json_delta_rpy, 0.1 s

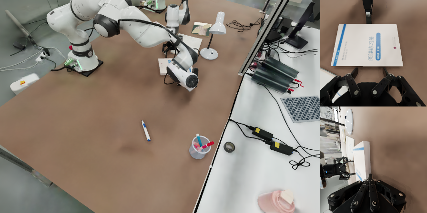R 587 -294 17, -43 64 -64, 34 -53 -77, 0. L 467 -130 5, 23 -35 -91, -83 -55 0, 88. Camera 861 -1163 862, -24 54 -80, 88 47 6

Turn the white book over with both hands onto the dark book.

{"right": {"position": {"x": -0.4, "y": 1.2, "z": -0.2}}, "left": {"position": {"x": 0.5, "y": -0.7, "z": -0.1}, "grip": 1.00}}
